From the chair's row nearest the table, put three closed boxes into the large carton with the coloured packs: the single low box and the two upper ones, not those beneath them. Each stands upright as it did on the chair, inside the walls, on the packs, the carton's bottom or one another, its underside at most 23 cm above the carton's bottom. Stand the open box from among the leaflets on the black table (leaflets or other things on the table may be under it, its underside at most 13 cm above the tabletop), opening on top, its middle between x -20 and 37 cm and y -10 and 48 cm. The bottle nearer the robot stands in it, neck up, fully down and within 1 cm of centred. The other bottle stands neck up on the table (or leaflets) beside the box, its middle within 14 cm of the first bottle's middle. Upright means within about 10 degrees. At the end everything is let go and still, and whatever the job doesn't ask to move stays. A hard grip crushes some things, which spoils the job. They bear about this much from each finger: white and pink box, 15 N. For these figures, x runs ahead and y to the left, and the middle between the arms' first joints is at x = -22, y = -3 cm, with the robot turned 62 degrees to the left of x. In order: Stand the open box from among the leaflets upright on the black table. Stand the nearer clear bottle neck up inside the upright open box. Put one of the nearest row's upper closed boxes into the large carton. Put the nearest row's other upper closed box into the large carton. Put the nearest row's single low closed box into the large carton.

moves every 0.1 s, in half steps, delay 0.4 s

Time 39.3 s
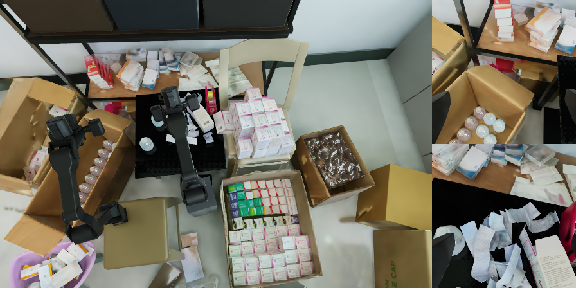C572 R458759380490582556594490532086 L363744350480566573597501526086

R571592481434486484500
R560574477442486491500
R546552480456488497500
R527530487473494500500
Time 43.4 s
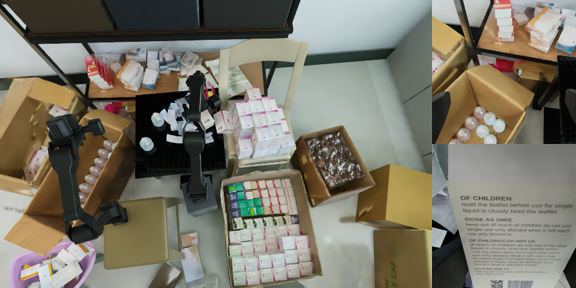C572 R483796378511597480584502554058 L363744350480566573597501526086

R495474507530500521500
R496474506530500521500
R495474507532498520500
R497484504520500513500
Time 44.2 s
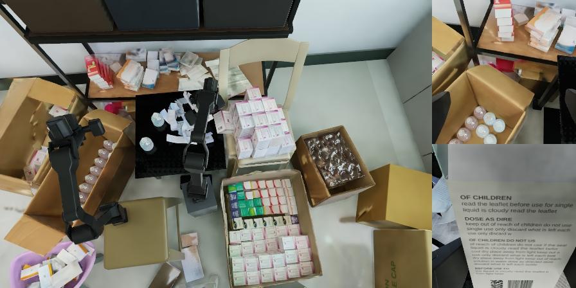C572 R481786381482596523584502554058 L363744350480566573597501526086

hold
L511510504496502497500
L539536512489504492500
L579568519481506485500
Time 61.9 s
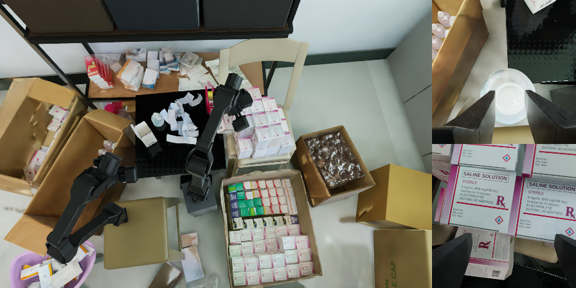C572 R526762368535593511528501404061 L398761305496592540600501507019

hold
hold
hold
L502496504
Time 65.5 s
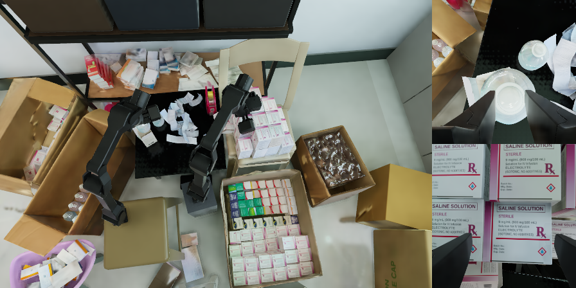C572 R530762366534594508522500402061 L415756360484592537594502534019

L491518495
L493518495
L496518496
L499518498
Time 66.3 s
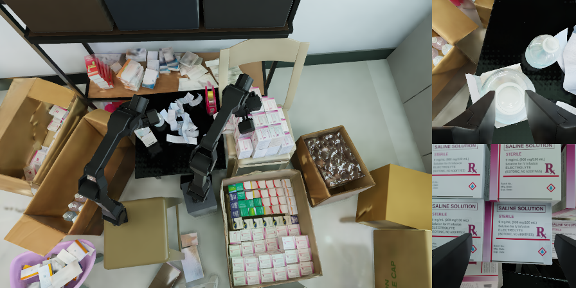C572 R530762366534594507522500402061 L413764358485592537594502534019

L500522500
L500522500
L500526500
L500530500
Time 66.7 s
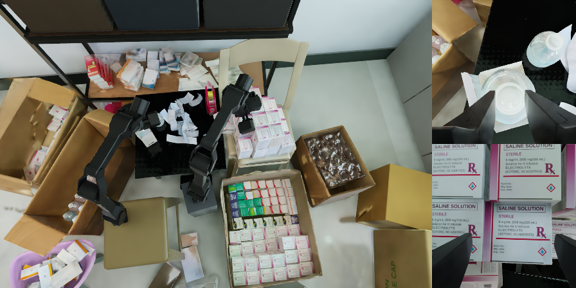C572 R530762366534594507522500402061 L413769358485592537594502534019

L500520500
L500518500
L500524500
L500530500
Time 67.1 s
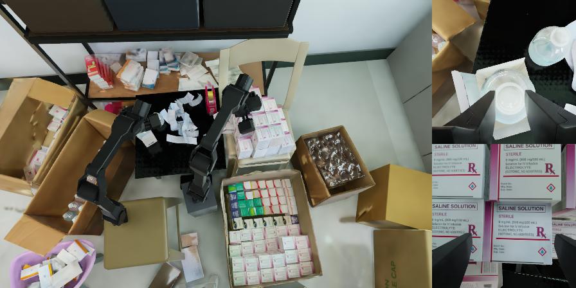C572 R530762366534594507522500402061 L413774358485592537594502534019

L500520500
L500518500
L500522500
L500524500
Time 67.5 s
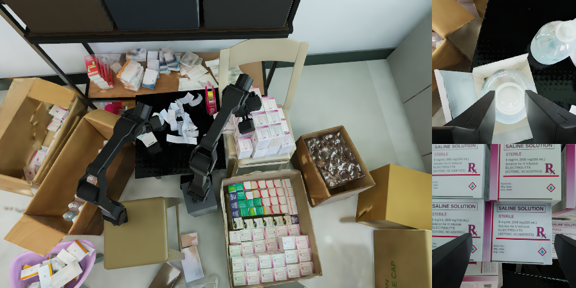C572 R530762366534594507522500402061 L413778358485592537594502534019

L503520501
L500514500
L500512500
L500514500
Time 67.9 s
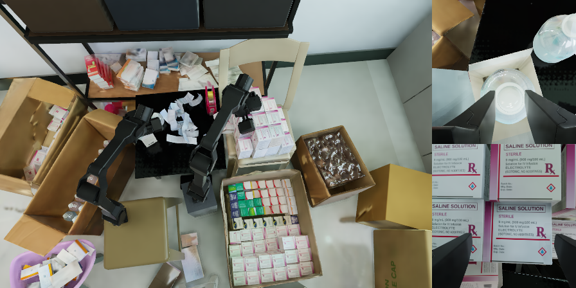C572 R530762366534594507522500402061 L413783358485592537594502534019

L502514499
L499514498
L500508500500500500514
hold
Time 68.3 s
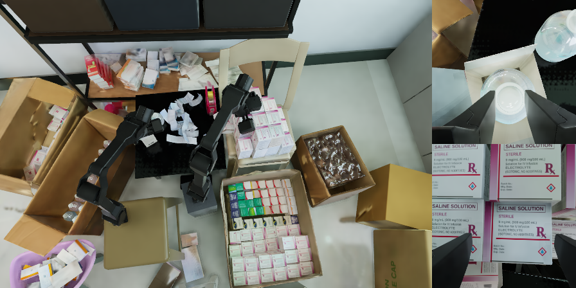C572 R530762366534594507522500402061 L413785358485592537594502534019

L500500500500500500506
L500502500500500500494
L500488500
L499478498
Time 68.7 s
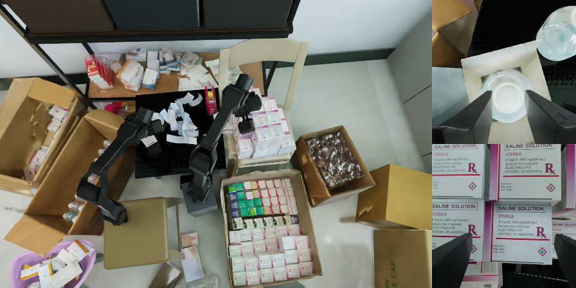C572 R530762366534594507522500402061 L413786358485592537594502534031

L500470500
L500470500
L501482502
L500494500
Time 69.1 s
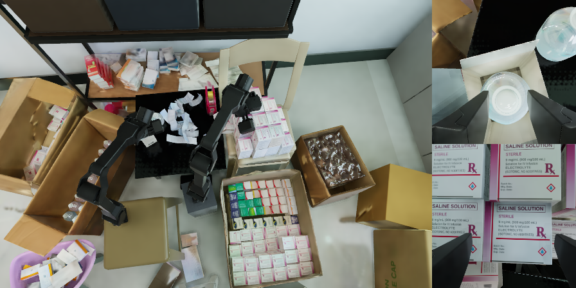C572 R530762366534594507522500402061 L413784358485592537594502534029

hold
hold
L504488500
L510452497
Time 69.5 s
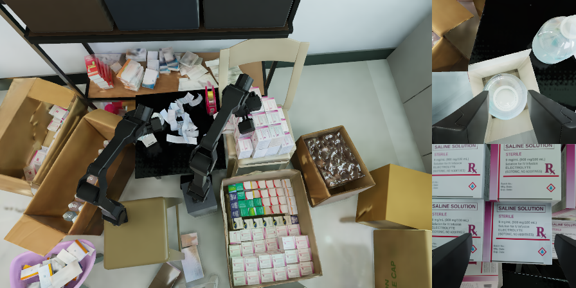C572 R530762366534594507522500402061 L413781358485591537594502534029

L515416490
L513396482
L509402478
L504436480
L502474490
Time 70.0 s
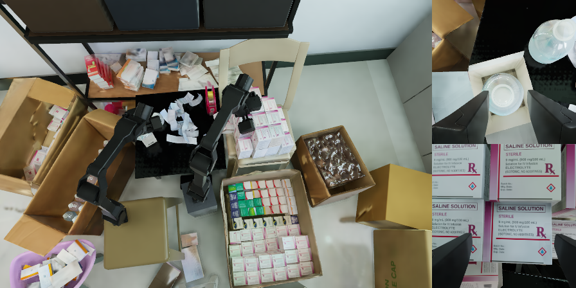C572 R530762366534594507522500402061 L414772357485591537594502533029

hold
hold
hold
hold
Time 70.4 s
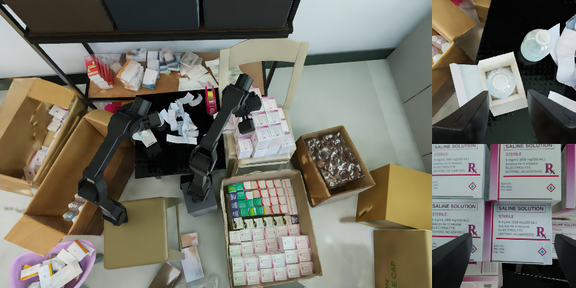C572 R530762366534594507522500402061 L416758354485591538594502533029

R500510500
R501516502
R501518502
R501514502
R500514500
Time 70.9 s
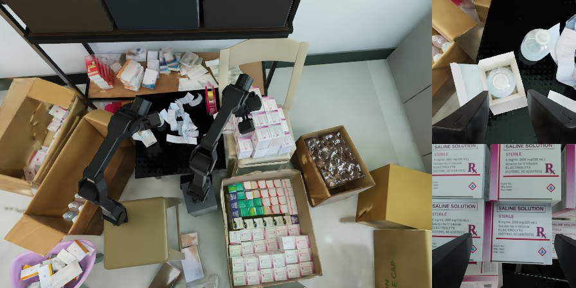C572 R530763366534594507522500402061 L416758354485591537594502533029

R500512500
R502512499
R500510500
R501508502
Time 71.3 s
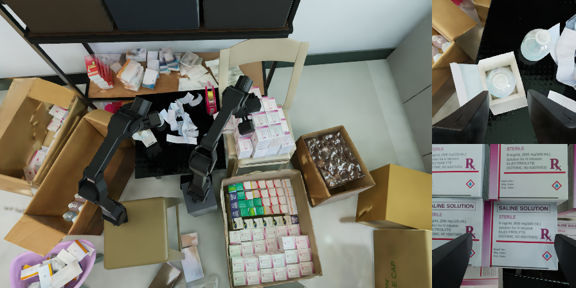C572 R531765366534594507522500402061 L416758354485591537594502533029

R500508500
R500510500
R500508500
R500504496
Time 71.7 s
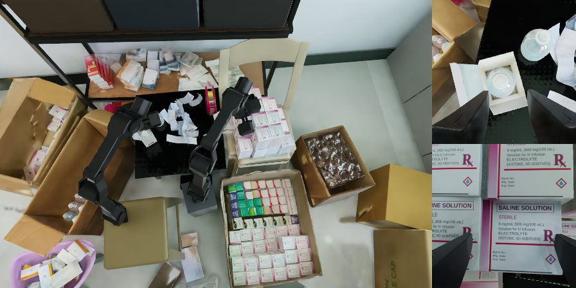C572 R531768366534594507522500402061 L416758354485591538594502533029

R501506493
R503504492
R502502490
R500502491
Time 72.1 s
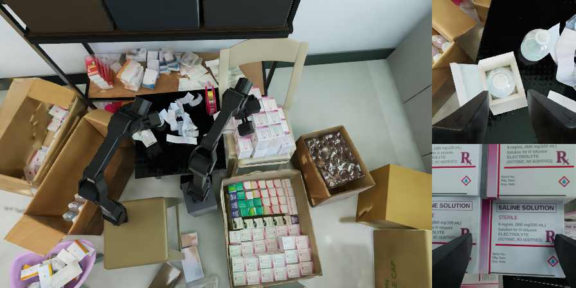C572 R531768366535593508521500402061 L416758354485591538594502533029

R501502493
R502502490
R503500492
R500502496
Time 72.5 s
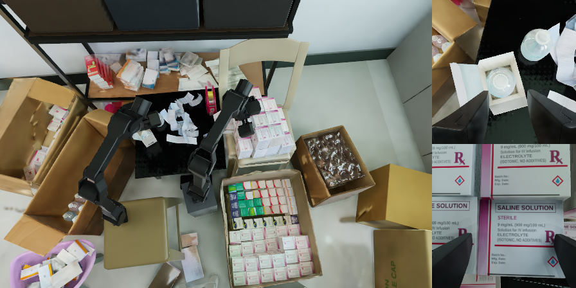C572 R531768364535593508521500402061 L416758354485591538594502533029

hold
hold
hold
hold
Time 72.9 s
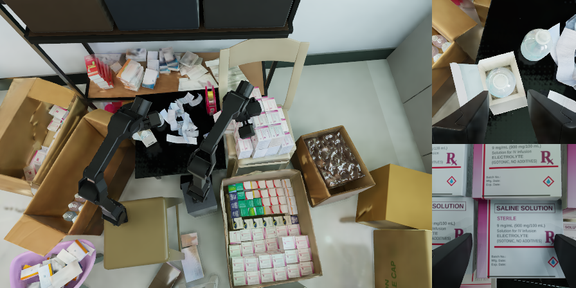C572 R531768363535593508521500402061 L416758354485591537594502533029

hold
hold
R500502500496500500500
R500504500491498500500
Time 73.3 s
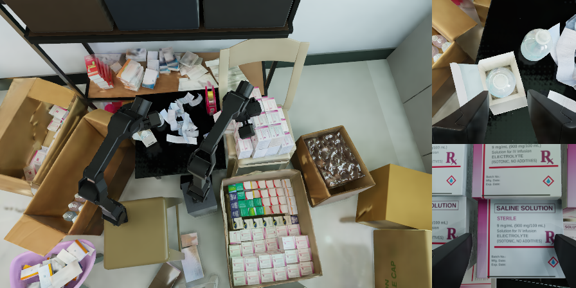C572 R531768363535593508521500402061 L416758354485591537594502533029

R500504500488498499500
R500502500490498498500
R500502500490498498500
R500502500490498498500
R500500500488500499500
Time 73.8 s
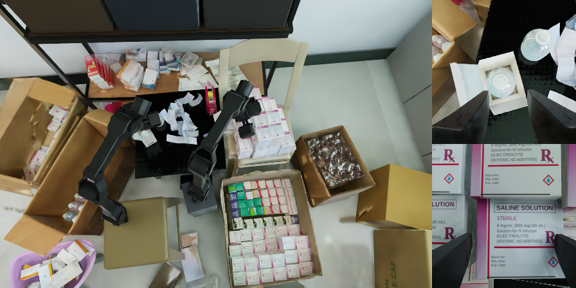C572 R531769363535594503523495403061 L416758354485591537594502533029

R500500500488498499500
R501496502
R501494502
R503494496502500499505
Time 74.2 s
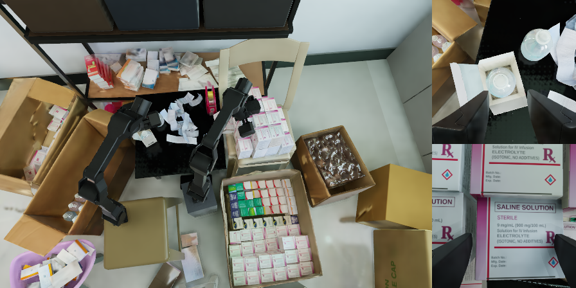C572 R531769363536593497524488404061 L416758354485591537594502533029

R503496492502500499505
R502498490500500500509
R502498490500500500506
R502498490500500500508
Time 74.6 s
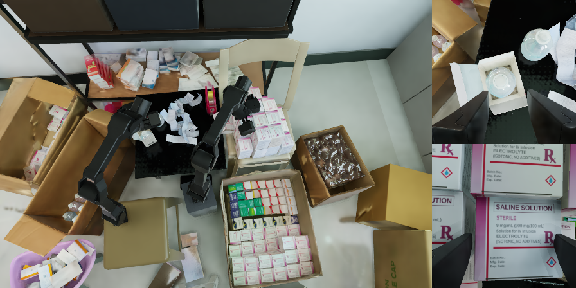C572 R531769363536593495524485404062 L416758354485591537594502533029

R503496492500500500505
R502504495
R501510497
R501516497
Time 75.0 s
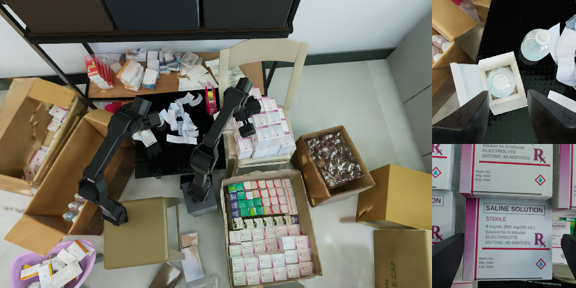C572 R532769361536593495524485404073 L416758354485591537594502533029

R500514500
R500516500
R502516499
R501508502500500500496
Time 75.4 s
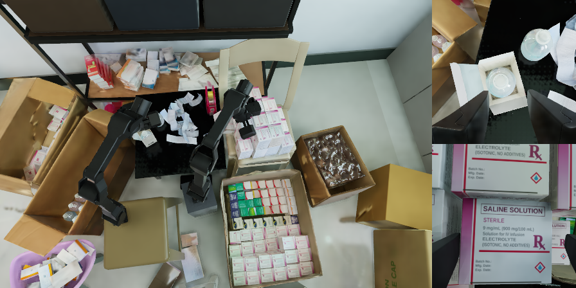C572 R532771360535593495524486404076 L416758354485591537594502533029

R498500505
R499498507500500500495
R500500504
R500500504502500499495
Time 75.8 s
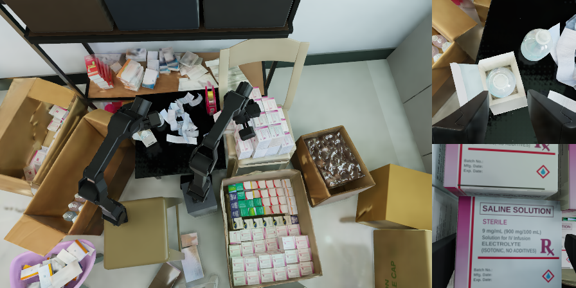C572 R532774360535593495524485404072 L416758354485591537594502533029

R499498503501500497495
R501498502499500498495
R500496500500500500495
R500496500500500500495
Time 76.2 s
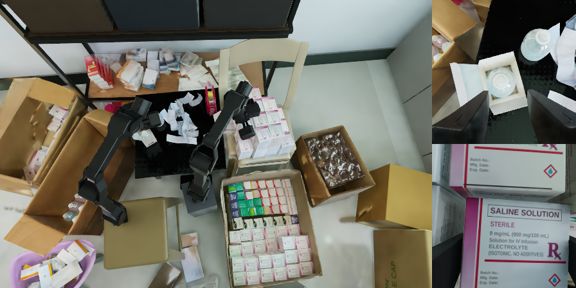C572 R532774361535593495525485404066 L416758354485591537594502533029

R502498499500500500495
R501498502502500499495
hold
hold
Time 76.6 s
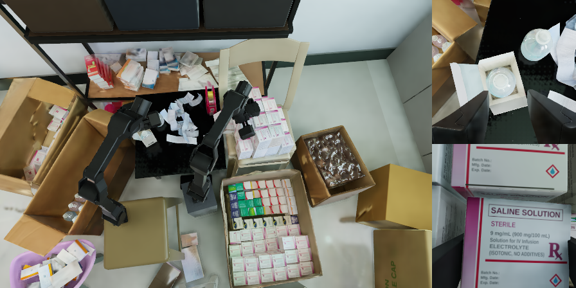C572 R532774361536593494524485404062 L416758354485591537594502533029

R495488498500500500508
R489478496
R487472497503500501500
R488476499
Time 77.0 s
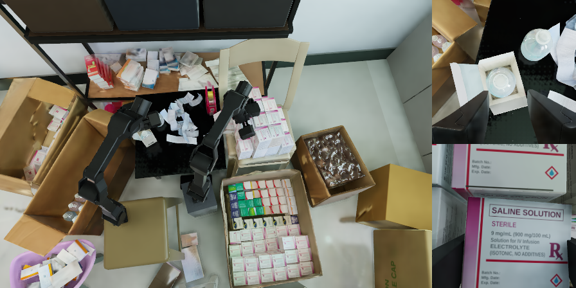C572 R532774361536593495524485404061 L416758354485591537594502533029

R483478497507500501500
R479480497509500500500
R476484496508500503500
R476484496508500503500
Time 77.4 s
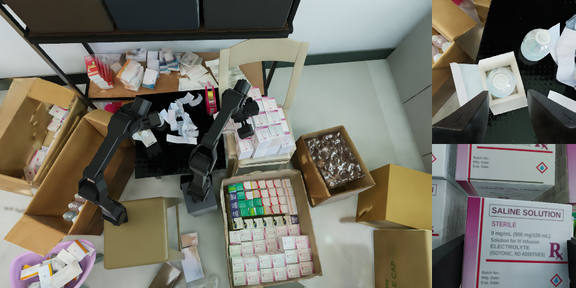C572 R530769360535593495524486404061 L416758354485591537594502533029

R485492496
R496498500
hold
hold
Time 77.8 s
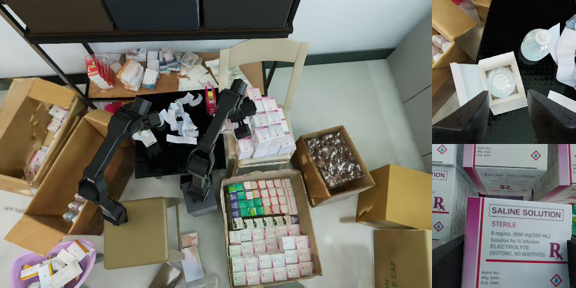C572 R525765359534594501525492403061 L416758354485591537594502533029

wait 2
R502496490
R509490464502504499500
R517482427502506499500
R517480395504508500500
R509482373506508499500
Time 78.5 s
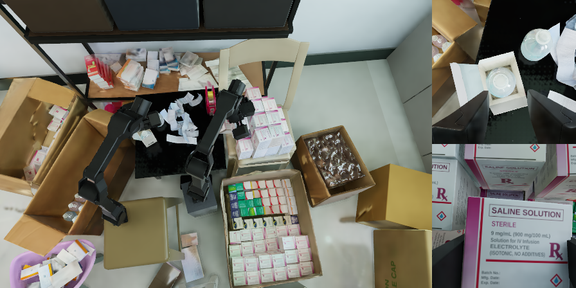C572 R525765358534594501524493403061 L416758354485591537594502533029

R498488360505508497500
R485498358504508496500
R471510365504510494500
R461520381503510492500
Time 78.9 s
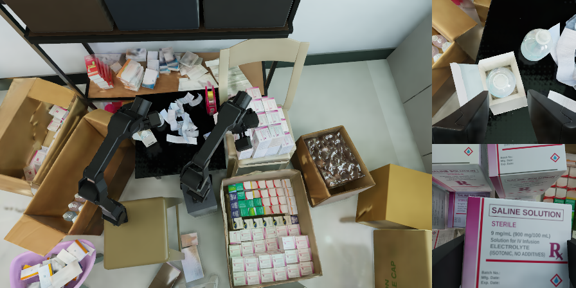C572 R528761340535594503519496402061 L416758354485591537594502533029

R458526402503508492500
R461528426503506492500
R468524449502506495500
R480516470
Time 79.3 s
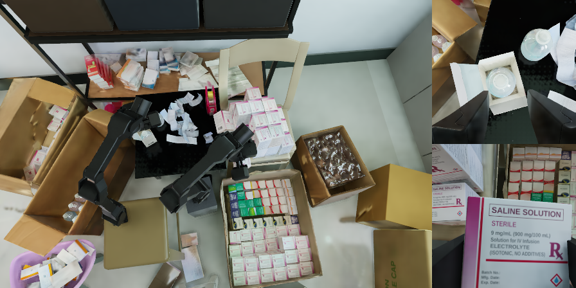C572 R523762313539592503511499401061 L416758354485591537594502533029

R492508488
R496504497
hold
hold
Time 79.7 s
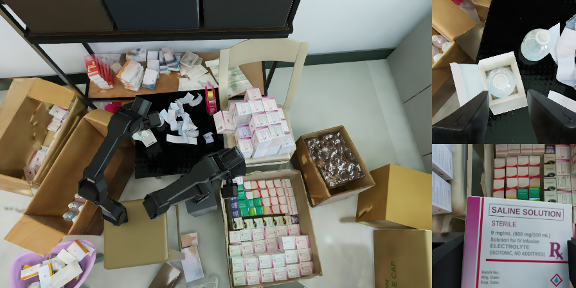C572 R516766301543590503507500400061 L416758354485591537594502533029

hold
hold
hold
hold
